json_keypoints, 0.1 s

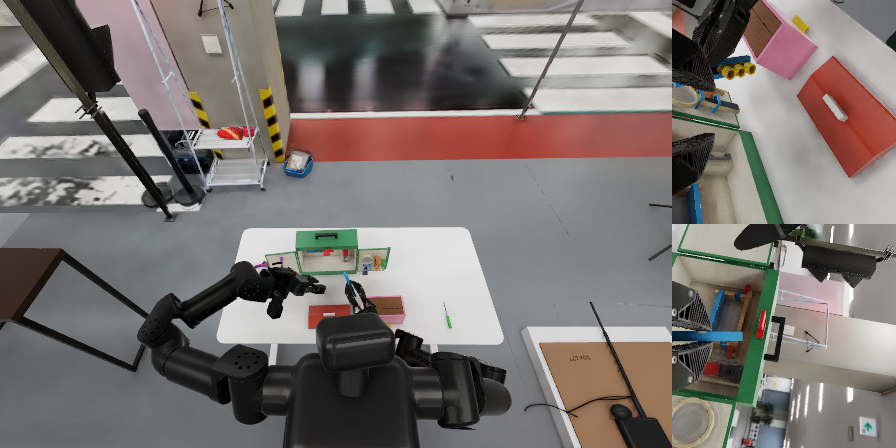R 421 -5 196, 89 44 11, 42 -89 17, 9. L 411 107 211, 36 -57 -74, 66 72 -23, 41. Camera -114 14 1263, 62 3 -79, 2 -100 -2
{"right": {"points": [314.5, -58.3, 182.6, 415.0, 8.0, 193.1, 427.5, -18.2, 198.0]}, "left": {"points": [367.7, 175.1, 299.7, 430.4, 128.7, 203.6, 390.7, 85.2, 217.9]}}

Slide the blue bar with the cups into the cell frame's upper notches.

{"right": {"points": [329.1, -44.0, 180.3, 430.8, 19.7, 190.6, 438.9, 2.6, 197.0]}, "left": {"points": [374.7, 208.1, 284.7, 439.6, 165.2, 188.4, 400.2, 120.4, 201.1]}}
